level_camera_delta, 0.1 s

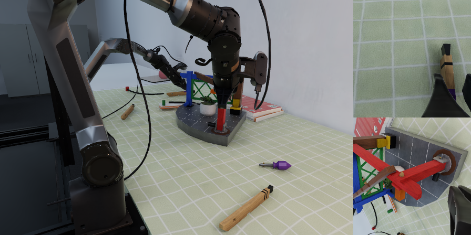R 131 156 600, 20 71 68, -21 71 -68, 0. L 51 296 1303, 66 70 28, 38 1 -92, 23. Camera 337, 0 34 94, 100 0 0

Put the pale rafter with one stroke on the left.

R500500500500500500500 L508514501498501501499
